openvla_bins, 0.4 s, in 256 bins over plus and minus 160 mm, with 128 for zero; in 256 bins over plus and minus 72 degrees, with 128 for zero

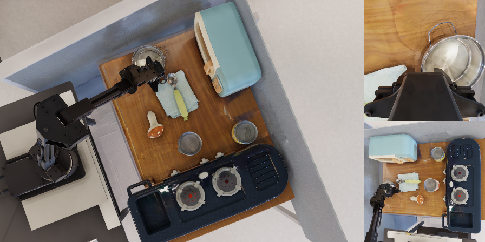R -83 -134 988, -3 -9 100, -21 -97 -9, 29. Camera 1008, 1 -8 -100

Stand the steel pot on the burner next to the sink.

129 127 126 130 130 128 0
